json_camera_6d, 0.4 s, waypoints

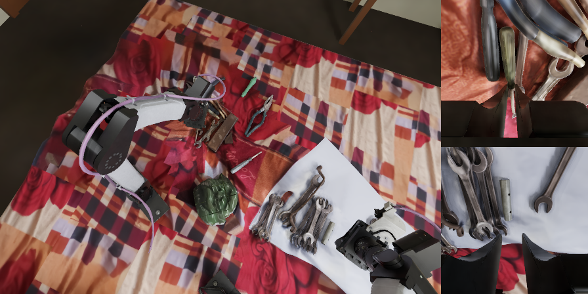R 358 283 593, 21 5 98, 80 57 -20, 28. L -89 -86 807, 8 -3 100, 98 20 -7, 10. Camera 756, 0 -30 -95
{"right": {"position": [0.358, 0.283, 0.593], "rotation": [0.569, -0.819, -0.077, 0.796, 0.572, -0.198], "gripper": 0.028}, "left": {"position": [-0.089, -0.086, 0.807], "rotation": [0.200, -0.979, -0.041, 0.977, 0.202, -0.069], "gripper": 0.010}}

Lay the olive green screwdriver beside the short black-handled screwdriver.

{"right": {"position": [0.334, 0.283, 0.542], "rotation": [0.596, -0.770, -0.228, 0.748, 0.636, -0.191], "gripper": 0.028}, "left": {"position": [-0.091, -0.084, 0.814], "rotation": [0.209, -0.977, -0.032, 0.975, 0.211, -0.064], "gripper": 0.000}}
